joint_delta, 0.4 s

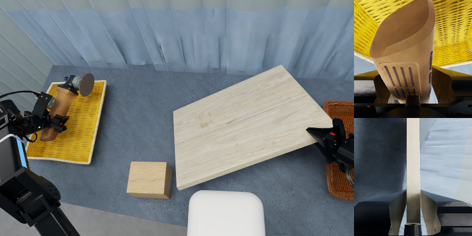R joints -16 86 53 -11 -46 53, 396 -232 248, 67 55 -50, 39 31 87, 17. L joints 40 154 140 -49 34 54, 520 564 133, 62 -17 -76, 35 93 8, 47. Camera 139 -18 881, 43 18 -88, 6 -98 -17

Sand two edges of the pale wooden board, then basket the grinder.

R525430456481557607483 L501565472567463447454
